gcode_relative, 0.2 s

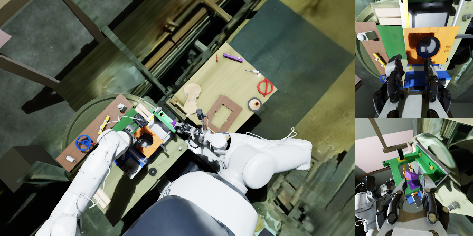R 268 -202 153, 87 27 -41, -42 0 -91, 33. L 387 -10 215, 0 -18 -98, -100 1 0, 54. Camera 231 -151 1132, 7 -8 -99, -73 -68 0

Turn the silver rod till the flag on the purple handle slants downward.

T1 G91 G1 X2.3 Y0.7 Z-4.0 A0.3 B6.0 C0.3 S34.2
T2 G91 G1 X8.7 Y16.3 Z17.7 A-0.2 B0.4 C2.2 S42.1
